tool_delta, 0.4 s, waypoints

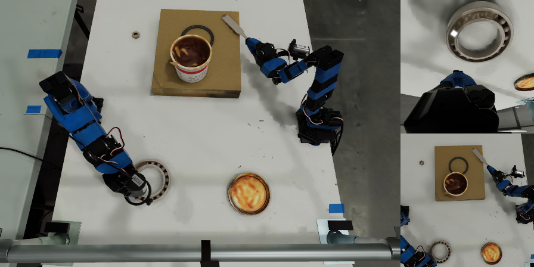R 160 580 511, -54 10 83, 5 99 -9, 3. L -136 578 69, 31 86 -41, 81 -1 59, 0. Camera 660, 1 94 34, 100 -1 0

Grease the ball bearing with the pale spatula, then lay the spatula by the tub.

R500442493492500500497 L500500500500500500500
